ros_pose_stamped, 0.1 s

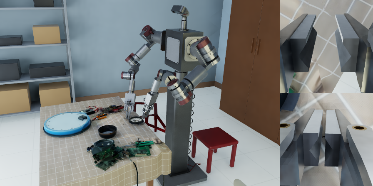R 348 -123 17, 27 39 -88, 82 -57 0, 3. L 302 153 147, 18 -28 -94, -87 -50 -1, 17. Camera 895 1676 916, -32 -88 -34, -94 34 0
right_pose: {position: {x: 0.3475, y: -0.1227, z: 0.0171}, orientation: {x: -0.859, y: -0.450, z: -0.216, w: 0.112}}
right_gripper: {position: 0.0034}
left_pose: {position: {x: 0.3023, y: 0.1531, z: 0.1472}, orientation: {x: 0.852, y: -0.496, z: 0.149, w: 0.078}}
left_gripper: {position: 0.0174}

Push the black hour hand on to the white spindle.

right_pose: {position: {x: 0.3487, y: -0.1220, z: 0.0192}, orientation: {x: -0.859, y: -0.451, z: -0.216, w: 0.109}}
right_gripper: {position: 0.0039}
left_pose: {position: {x: 0.3022, y: 0.1530, z: 0.1471}, orientation: {x: 0.852, y: -0.496, z: 0.149, w: 0.078}}
left_gripper: {position: 0.0185}
